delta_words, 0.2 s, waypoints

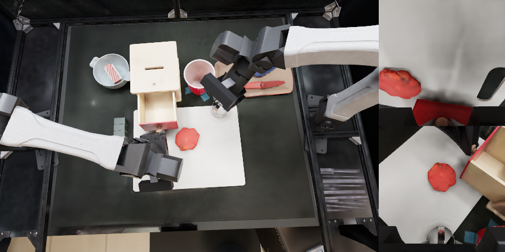R 91 644 236, -43 82 -38, -69 -2 73, 40. L -101 677 148, 13 92 36, -98 17 -8, 22. Camera 735, -1 97 24, 100 1 0

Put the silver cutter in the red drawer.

R right 2 down 15 away 1 tipaway 1 cw 1 tipright 3 open 2 L right 0 close 22
